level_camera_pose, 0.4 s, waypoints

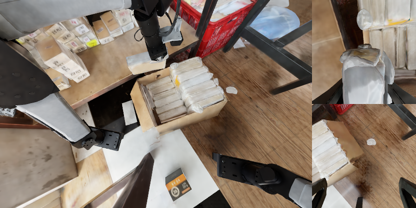R 412 123 116, 9 87 48, 98 2 -21, 98. L -16 313 337, 13 95 27, 25 23 -94, 47. Camera 446, -9 95 30, 100 9 0
R603531279509587548598502479098 L496578334513595527525523406047

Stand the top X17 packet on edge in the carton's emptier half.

L506590330517598507527502404001
